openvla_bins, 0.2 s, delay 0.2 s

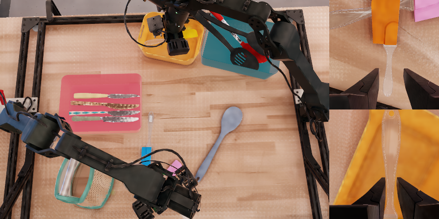R 12 -230 954, -19 26 95, -22 -95 22, 10. L 16 254 842, 20 41 89, 80 -59 9, 24. Camera 936, 0 -28 -96

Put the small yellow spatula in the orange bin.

128 132 139 126 131 126 0 129 131 136 128 128 128 79
